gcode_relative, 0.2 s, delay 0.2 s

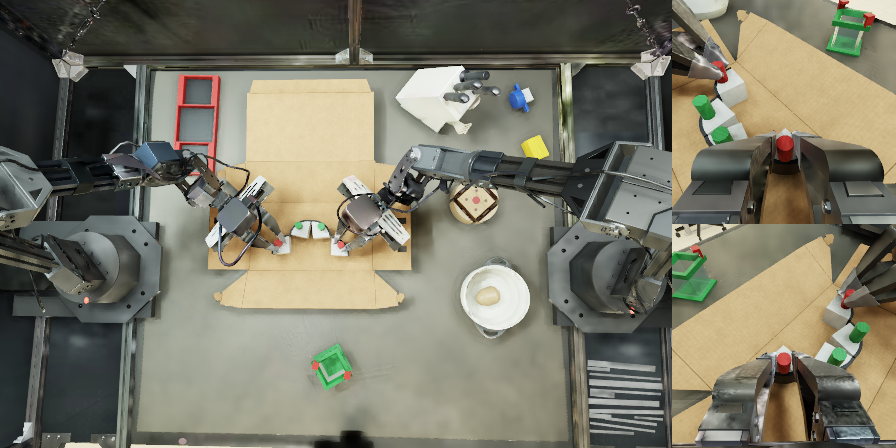R 50 19 52, -58 62 -53, 74 67 -2, 13. L 51 138 51, -54 -65 -53, -77 63 1, 11. Camera 4 4 860, 10 3 -99, 2 -100 -3

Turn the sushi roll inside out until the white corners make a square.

T1 G91 G1 X0.0 Y0.1 Z0.0 A-0.1 B0.0 C-0.1 S0.0
T2 G91 G1 X-0.2 Y-0.7 Z-0.1 A-0.1 B-0.1 C0.2 S0.0
